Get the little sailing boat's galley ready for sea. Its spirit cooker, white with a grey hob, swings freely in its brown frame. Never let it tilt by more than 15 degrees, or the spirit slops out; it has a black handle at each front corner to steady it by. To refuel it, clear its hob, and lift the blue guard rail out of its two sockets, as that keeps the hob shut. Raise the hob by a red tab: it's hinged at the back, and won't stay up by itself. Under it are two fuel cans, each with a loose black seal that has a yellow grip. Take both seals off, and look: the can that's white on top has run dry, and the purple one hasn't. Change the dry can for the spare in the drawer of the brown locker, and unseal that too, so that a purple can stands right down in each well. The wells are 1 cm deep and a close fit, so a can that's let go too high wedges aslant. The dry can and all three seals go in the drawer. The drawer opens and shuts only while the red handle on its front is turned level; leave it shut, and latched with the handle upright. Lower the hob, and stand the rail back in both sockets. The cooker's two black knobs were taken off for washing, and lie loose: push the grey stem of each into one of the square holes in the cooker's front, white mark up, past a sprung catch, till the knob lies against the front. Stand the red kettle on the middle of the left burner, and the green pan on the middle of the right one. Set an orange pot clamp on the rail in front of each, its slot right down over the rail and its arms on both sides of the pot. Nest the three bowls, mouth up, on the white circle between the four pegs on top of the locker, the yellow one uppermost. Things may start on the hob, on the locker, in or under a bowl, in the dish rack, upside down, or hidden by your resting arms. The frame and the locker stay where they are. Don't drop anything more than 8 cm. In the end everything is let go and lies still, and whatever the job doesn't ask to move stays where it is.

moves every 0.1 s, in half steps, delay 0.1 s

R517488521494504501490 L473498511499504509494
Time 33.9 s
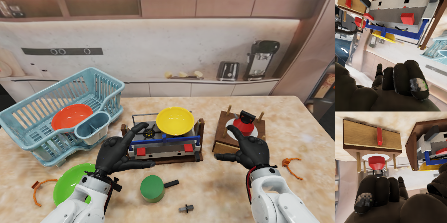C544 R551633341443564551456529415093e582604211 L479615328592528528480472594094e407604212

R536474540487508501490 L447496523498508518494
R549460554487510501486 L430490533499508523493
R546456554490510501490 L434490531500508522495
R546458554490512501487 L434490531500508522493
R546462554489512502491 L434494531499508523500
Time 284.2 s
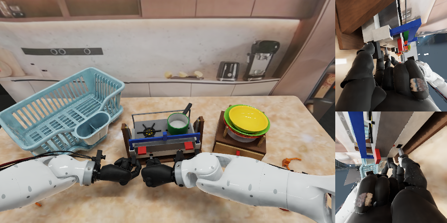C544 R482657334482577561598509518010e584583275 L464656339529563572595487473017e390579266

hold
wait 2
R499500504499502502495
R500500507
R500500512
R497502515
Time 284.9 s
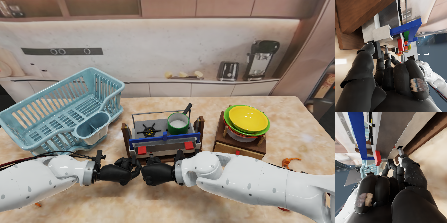C544 R482657335482577561598509518010e583584275 L464656339529563572595487473017e390579266

R497500519
R498498521
R498498521
R498496525
R500494526
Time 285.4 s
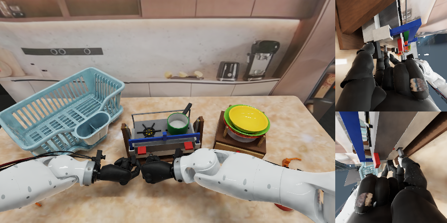C544 R481657339482578560598509518010e581584276 L464656339529562572595487473017e390579266

R502494516 L503500495
R503496509 L503502495
R503494509 L503502495
R504494512 L503504495
R504494512 L504504493
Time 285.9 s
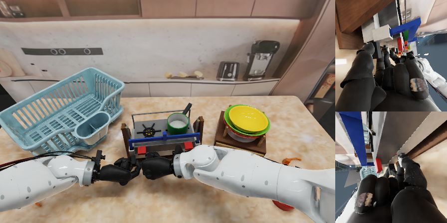C544 R481657340481578560598509518010e580584277 L464656339529562573595487473017e390579265

R505492515 L503506492
R506494513 L503506492
R504494512 L503504492
R505494511 L503506492
R505496511 L504506493
R503496509 L504506493
R503496509 L504506493
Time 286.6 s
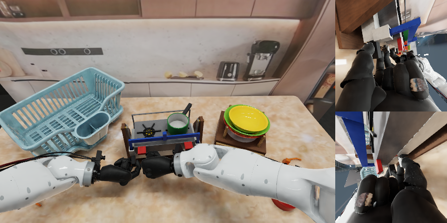C544 R481657341481578560598510518010e580583278 L464656339529562573595487473017e389579265

R503496507 L504506493
R503498507 L504506493
R502498504 L504506493
R502498504 L504506493
L503506492
L503506492
L504506493
L504506493
R502498504 L504506493
R501498506 L504506493
R500498507 L504506493
R502498508 L503506492
R503498507 L503506492
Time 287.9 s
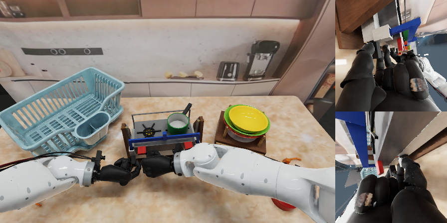C544 R481656342481578560598510518010e580583278 L464656339529562573595487473017e389579265

R501498506 L504506493
R501498506 L504506493
R501498506 L504506493
R501498506 L504506493
R501498506 L503506492
R501498506 L503506492
R501498506 L504506493
R501498506 L504506493
R501498506 L504506493
R501498506 L504506493
R501498506 L503506492
R501498506 L503506492
R501498503 L502502497
R500500500 L501500498
R500500500501502503516
R499498502501502503516
R501500503500500500509
R498508489
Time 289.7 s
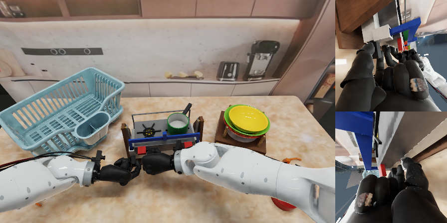C544 R482655344481576562598511517016e580583278 L464656339529562573595487473017e389579265

R497510486
R497508486
R498508489
R498506492
R496502495
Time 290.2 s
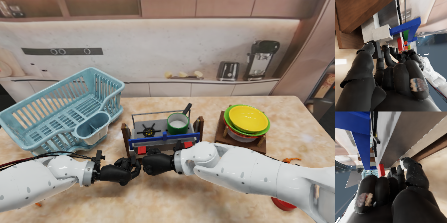C544 R482656343481577561598510517016e581583277 L464656339529562572595487473017e389579265

hold
hold
R503478478499502502500
R505458456498504503500
R504464464
R521476478497512508500 L500502500500502500514
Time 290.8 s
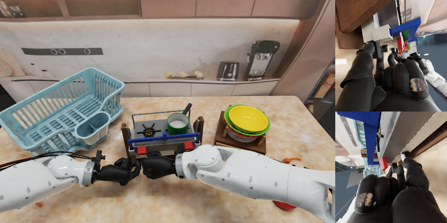C544 R483651337481578560598511516017e586582274 L464656339529562572595487473017e389578265

R546484485494526513500 L500502500500502500514
R561490483489532517500 L496478488500500500509
R560490482489532517500 L487448487
R562490486491532518500 L478446476495490497500
R563490484491532518500 L471458471492484495500
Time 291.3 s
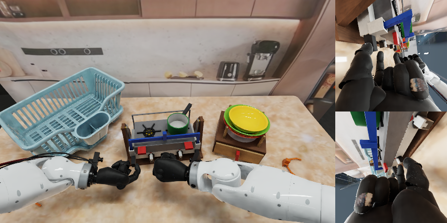C544 R497648333487580558596525488017e597581264 L462650333529565570595486474022e384574261

R565492485489532517500 L465474463487480494500
R563490484489532517500 L459484461484476495500
R562490486491534518500 L451488465483474493500
R563490484491534518500 L445490474483476493500
R563492484489532517500 L438494485483476496500
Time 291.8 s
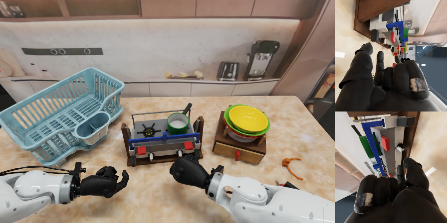C544 R513647329491584553583537457017e605579252 L452646322520574564597478495022e375566250

R565492485490532515500 L432498494483474496500
R564490487490534515505e522488455 L427498498484474495500
R563490484489534517505e520486458 L425500498484474495500
R562490486491532518500 L425500498483476496500
R565492485490532515500 L426500497483476496500
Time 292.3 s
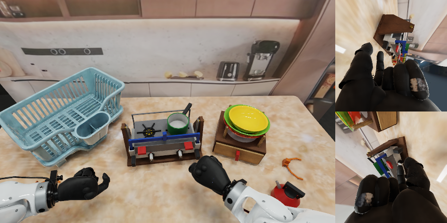C544 R530645325492588547559542431020e611574243 L435647319512583554595474519022e371559243

R565492485490534515500 L423500500483474496500
R562490486489532517500 L425500498483474496500
R562490486489532517500 L423500500485476497500
R564488487492532516500 L422500499485476497500
R562490486492532516500 L419500499483474496500
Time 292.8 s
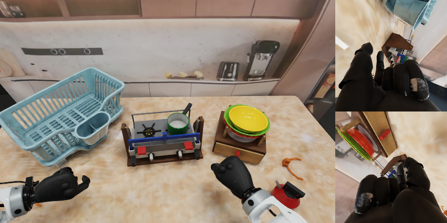C544 R547643322492591540528540413020e615568236 L418647316506591541587475542022e370553237

R564490487490532515500 L420500498483474496500
R561488487490532515500 L420500498485476497500
R563486489492532516500e511474476 L420500498485476497500
R561488487492532516500e510472478 L419500499482474498500
R564488490490532515500 L419500499482474498500
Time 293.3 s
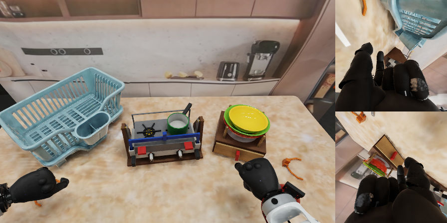C544 R563642318489594533494533406020e618560232 L401648313504597525575480564022e369549234

R563488489491532513505 L421498503485474497500
R564486490493532514505 L423498504485474497500
R561488487492532516500 L432498513485476497500
R564486490491532513500 L436498520485476497500
R562486490491530513500 L444498530484476499500
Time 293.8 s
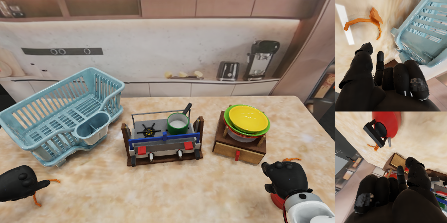C544 R580640313484595528461520410023e620550230 L385650312506599509559489580022e368547233

R563486491493530514500 L453498536484476499500
R558486492493528514500 L462496540488478497500
R548488493493524510500 L465498535489480498500
R537488498496518507500 L470498531491484499500
R519490503499510504500 L480494523497490501500
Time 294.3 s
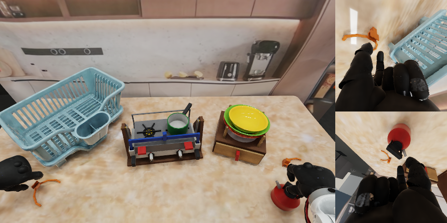C544 R593639310479595525439507421023e621541229 L378651318509600495545500590022e369548234

R518490502499508504500 L485492516
R520494499497510505500 L488494511
R522494500498510503500 L489494509
R519494500499508504500 L491494511
R519494500499508502500 L491494511
